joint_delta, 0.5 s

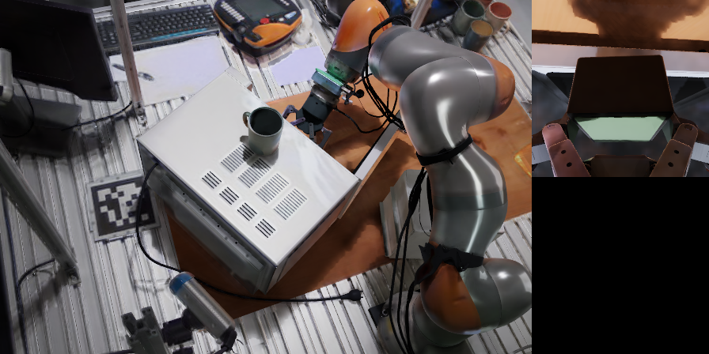R joints -7 58 3 -63 33 92 44, 540 148 120, -40 63 -67, -85 -53 1, 80. Camera -66 575 1330, 40 -24 -88, -35 -93 9

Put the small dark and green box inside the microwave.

R518476508453509468501460
